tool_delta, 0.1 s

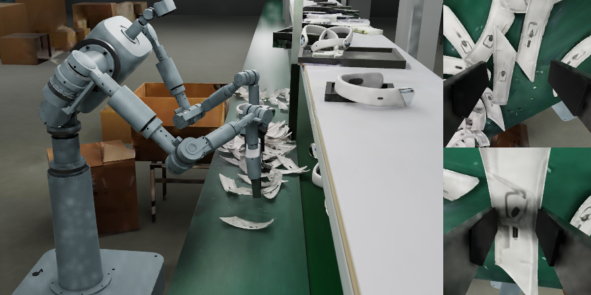R 127 782 1688, 11 99 9, -9 10 -99, 43. L 136 736 1977, 4 100 -4, -66 0 -75, 75. Camera 865, 0 34 94, 100 0 0

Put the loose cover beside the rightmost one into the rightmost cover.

R504523491501500522490 L535527506499502514494
